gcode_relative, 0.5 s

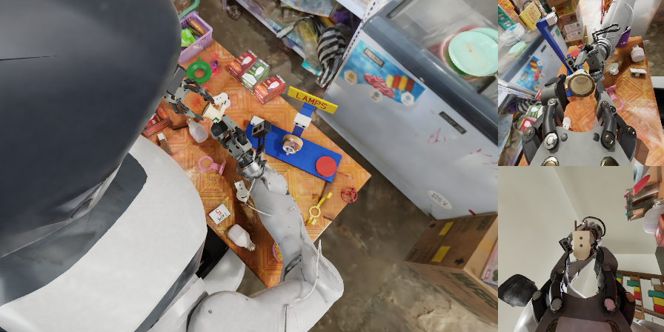R 314 118 217, 12 92 38, -38 40 -83, 48. L 302 163 244, 31 -91 -29, -93 -23 -27, 48. Camera 128 -177 925, 20 19 -96, 71 -71 1

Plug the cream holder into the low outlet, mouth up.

T1 G91 G1 X-11.0 Y-39.5 Z-16.4 A-8.7 B-6.8 C-1.4 S74.1
T2 G91 G1 X12.1 Y-18.1 Z-24.6 A10.7 B3.3 C-1.9 S5.5
